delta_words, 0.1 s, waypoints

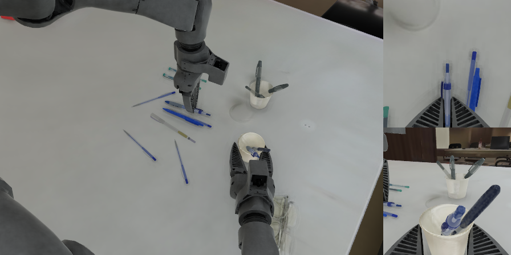R 154 795 513, 8 31 95, 100 0 -8, 67. L 1 809 668, 0 100 0, -37 0 -93, 8. Camera 825, 0 81 59, 100 0 0

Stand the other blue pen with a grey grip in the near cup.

R up 1 away 1 tipaway 0 close 1 L up 5 tipaway 0 close 6
